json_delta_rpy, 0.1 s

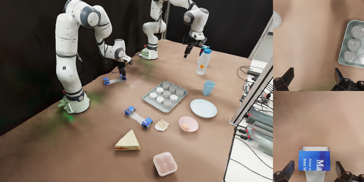R 17 -52 35, 0 -1 -100, 86 -52 0, 87. L 479 274 255, -12 0 -99, 5 -100 0, 87. Camera 807 -897 801, -46 62 -64, 81 59 0

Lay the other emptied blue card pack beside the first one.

{"right": {"position": {"x": 0.3, "y": 0.7, "z": -2.5}}, "left": {"grip": 1.00}}
